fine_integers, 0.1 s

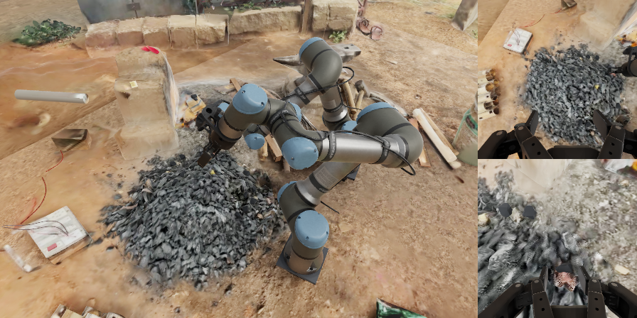R 605 20 237, 34 -3 -94, -8 -100 0, 52. L 373 347 598, 49 2 -87, -1 -100 -3, 88. Camera -45 898 1289, 34 -61 -71, -87 -49 0
60451,2006,23689,30795,-1233,5418,5195,37284,34707,59840,-30180,199,-7828,8759

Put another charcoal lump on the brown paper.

60656,1861,23159,30780,-1238,5370,5226,37285,34707,59840,-30180,199,-7828,8760
